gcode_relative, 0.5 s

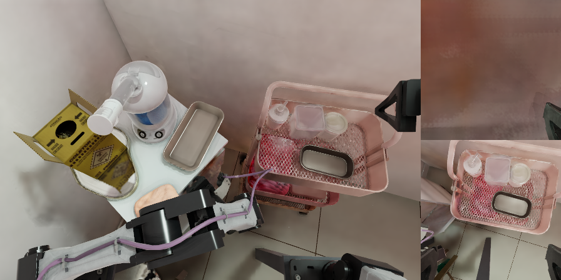R 272 -350 509, 44 2 -90, 2 -100 -1, 90. L 225 32 112, 62 63 -46, -31 -34 -89, 90. Camera 83 -38 812, 40 3 -92, 3 -100 -2

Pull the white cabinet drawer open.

T2 G91 G1 X-17.6 Y-21.3 Z6.8 A-6.3 B5.3 C-0.6 S89.6
